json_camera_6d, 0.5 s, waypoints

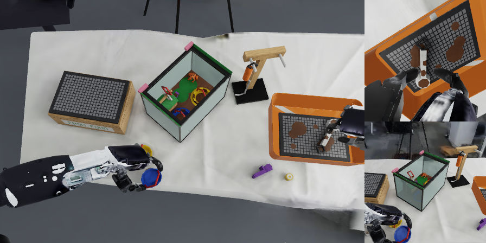R 409 38 741, -11 22 97, -82 -58 4, 25, tips 20 2 148, 13 50 146, 0 30 93, -13 21 91, -33 33 92. L -76 144 713, 63 60 50, 67 -74 6, 49, tips 19 -3 149, 29 69 138, 28 31 78, 40 30 74, 52 31 72. Camera 770, 0 -37 -93
{"right": {"position": [0.409, 0.038, 0.741], "rotation": [-0.568, 0.788, -0.238, -0.816, -0.577, 0.038], "gripper": 0.025, "thumb": [0.020, 0.002, 0.148], "index": [0.013, 0.050, 0.146], "middle": [0.000, 0.030, 0.093], "ring": [-0.013, 0.021, 0.091], "little": [-0.033, 0.033, 0.092]}, "left": {"position": [-0.076, 0.144, 0.713], "rotation": [-0.404, -0.298, 0.865, 0.667, -0.743, 0.055], "gripper": 0.049, "thumb": [0.019, -0.003, 0.149], "index": [0.029, 0.069, 0.138], "middle": [0.028, 0.031, 0.078], "ring": [0.040, 0.030, 0.074], "little": [0.052, 0.031, 0.072]}}

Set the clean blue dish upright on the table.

{"right": {"position": [0.409, 0.038, 0.741], "rotation": [-0.567, 0.789, -0.237, -0.817, -0.576, 0.038], "gripper": 0.030, "thumb": [0.020, 0.003, 0.148], "index": [0.013, 0.050, 0.146], "middle": [0.000, 0.030, 0.093], "ring": [-0.013, 0.021, 0.091], "little": [-0.033, 0.033, 0.092]}, "left": {"position": [-0.003, 0.134, 0.727], "rotation": [-0.323, 0.047, 0.945, 0.588, -0.773, 0.240], "gripper": 0.042, "thumb": [0.019, -0.003, 0.149], "index": [0.029, 0.069, 0.138], "middle": [0.028, 0.031, 0.078], "ring": [0.040, 0.030, 0.074], "little": [0.052, 0.031, 0.072]}}
